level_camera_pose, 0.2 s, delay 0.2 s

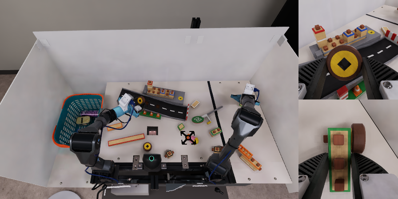R 619 964 633, 41 76 50, 86 -15 -48, 31. L -74 863 565, 68 36 64, 68 1 -73, 51. Camera 1006, -2 83 56, 100 2 0
R655741408541576550586485452031 L481716391568536564568501427051

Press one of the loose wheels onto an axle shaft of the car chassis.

R649724403531583546590491457000 L498716388581531550553501415011
